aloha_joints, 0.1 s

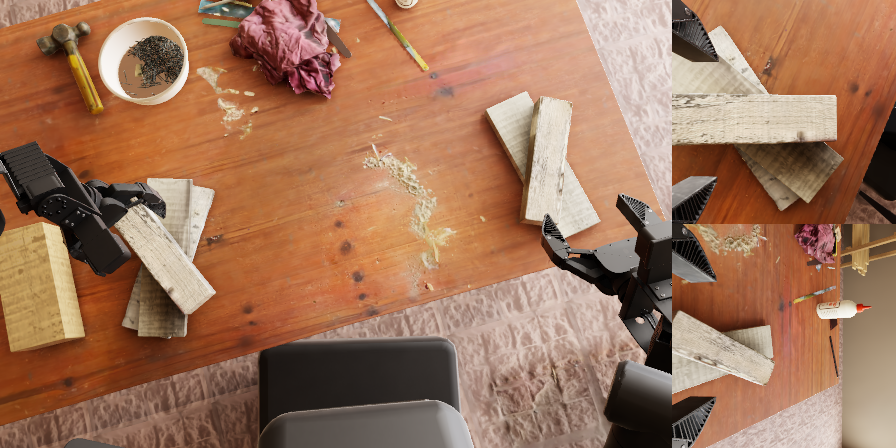R joints 25 -12 -32 -155 -2 70 42, 378 -340 167, 80 19 -56, 26 -97 4, 108. L joints 52 107 31 -99 0 -32 -64, 332 372 100, -16 -13 -98, -65 76 0, 108. Camera 207 0 945, 17 4 -98, 1 -100 -4
[0.910, 1.860, 0.541, -1.734, 0.006, -0.562, -1.112, 1.00, 0.436, -0.212, -0.558, -2.714, -0.036, 1.222, 0.729, 1.00]

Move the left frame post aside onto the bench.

[0.910, 1.860, 0.541, -1.734, 0.006, -0.562, -1.112, 0.98, 0.436, -0.212, -0.558, -2.714, -0.036, 1.222, 0.729, 1.00]
